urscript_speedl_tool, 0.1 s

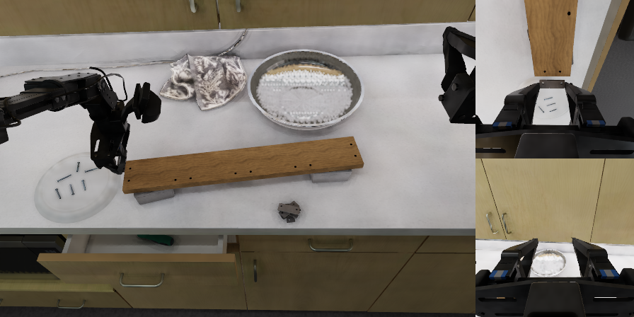R 246 231 335, -8 -7 100, 100 -1 7, 65. L -289 603 474, -2 100 0, 7 0 -100, 46. Camera 715, -4 79 61, 100 6 0

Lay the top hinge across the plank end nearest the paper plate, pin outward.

speedl(in_tool([0.000, 0.000, 0.000, 0.00, 0.00, 0.00]), a=5) # right
rq_move(0) # right
speedl(in_tool([-0.003, 0.000, 0.015, 0.00, 0.00, 0.00]), a=5) # left
rq_move(119) # left
